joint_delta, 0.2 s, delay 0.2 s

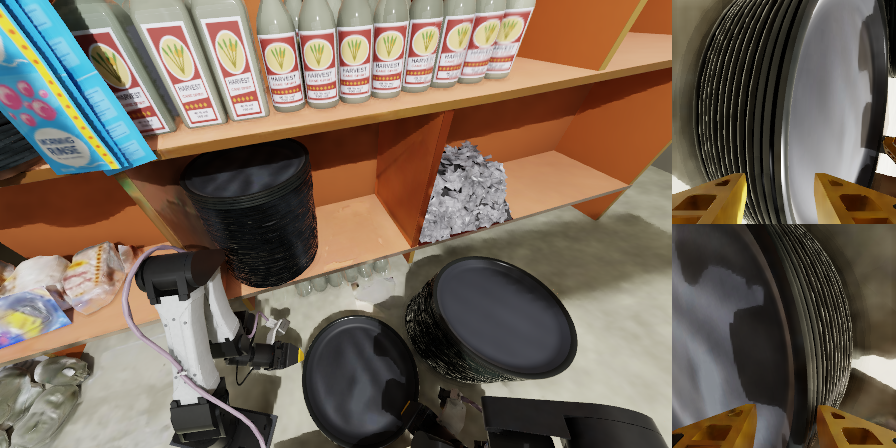R joints 84 114 7 45 27 110, 94 -101 133, 48 37 -79, -39 -72 -57, 30. L joints 15 129 17 24 54 10, 182 221 125, 22 -78 -59, -4 -61 79, 33. Camera -6 18 865, 70 17 -69, 15 -98 -8

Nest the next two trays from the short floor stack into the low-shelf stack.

R480589501588489464501 L471537486568497440499
